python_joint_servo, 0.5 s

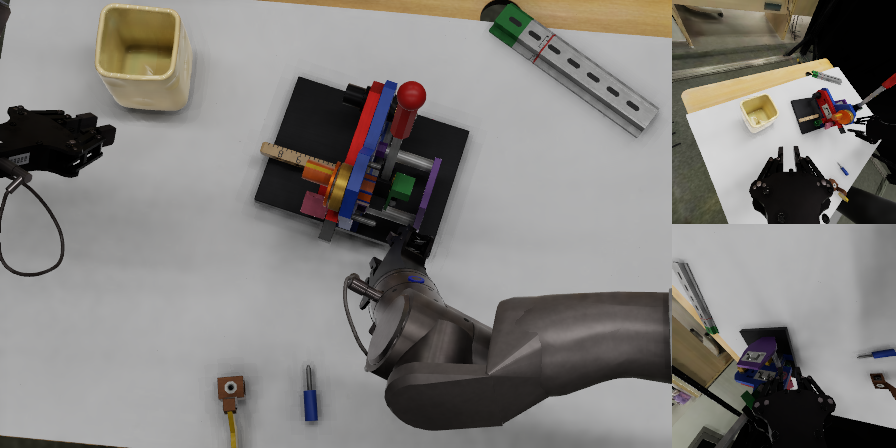R joints 68 30 -112 -114 -86 -48 58, 329 -39 97, 44 12 -89, -82 45 -35, 21. L joints -5 76 31 -111 -80 31 -8, 403 242 172, 45 -55 -70, -46 -82 34, 18. Camera 149 -7 1087, 20 2 -98, 10 -99 0
right.servo_j([1.188, 0.518, -1.958, -1.982, -1.496, -0.837, 1.005])
right.gripper.move(0.021)
left.servo_j([-0.084, 1.331, 0.546, -1.930, -1.398, 0.541, -0.147])
left.gripper.move(0.018)

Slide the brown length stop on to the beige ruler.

right.servo_j([1.180, 0.594, -1.819, -1.940, -1.248, -0.787, 0.874])
right.gripper.move(0.022)
left.gripper.move(0.019)
